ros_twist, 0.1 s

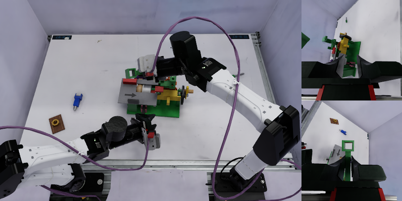R 313 55 305, 11 93 -35, 85 10 53, 16. L 196 10 161, 44 -85 -29, -70 -12 -70, 37. Camera -155 3 955, 48 2 -88, 0 -100 -2

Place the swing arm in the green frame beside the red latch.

right_twist: {linear: {x: 0.014, y: -0.001, z: -0.040}, angular: {x: -0.34, y: 0.54, z: -0.31}}
right_gripper: {position: 0.000}
left_twist: {linear: {x: -0.002, y: 0.002, z: -0.006}, angular: {x: 0.00, y: 0.00, z: 0.00}}
left_gripper: {position: 0.037}
